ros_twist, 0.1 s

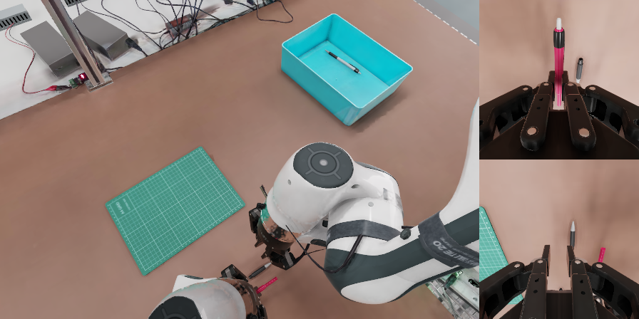R 242 -126 87, 1 18 -98, -100 3 0, 23. L 181 -62 70, 0 -35 -94, 100 -2 1, 9. Camera 153 -4 764, 39 -26 -88, -55 -84 0

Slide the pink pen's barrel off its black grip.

right_twist: {linear: {x: 0.043, y: -0.042, z: 0.059}, angular: {x: 0.00, y: 0.00, z: 0.00}}
right_gripper: {position: 0.023}
left_twist: {linear: {x: 0.001, y: -0.021, z: -0.019}, angular: {x: 0.00, y: 0.00, z: 0.00}}
left_gripper: {position: 0.000}
